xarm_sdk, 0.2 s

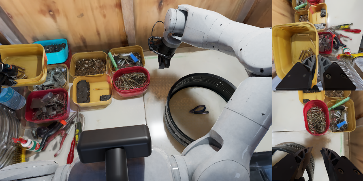R 478 -192 197, 2 17 -99, 100 -8 1, 30. L 365 376 323, 30 0 -96, -96 -2 -30, 2. Camera -8 -31 888, 46 -4 -89, -9 -100 0
right.set_servo_cartesian([477.6, -192.5, 197.2, 179.5, -9.9, 85.2])
right.set_gripper_position(326)
left.set_servo_cartesian([364.8, 375.6, 323.3, -162.8, -0.5, -88.7])
left.set_gripper_position(24)

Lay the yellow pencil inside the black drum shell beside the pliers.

right.set_servo_cartesian([476.0, -157.5, 189.2, 179.5, -9.9, 86.4])
right.set_gripper_position(320)
left.set_gripper_position(0)
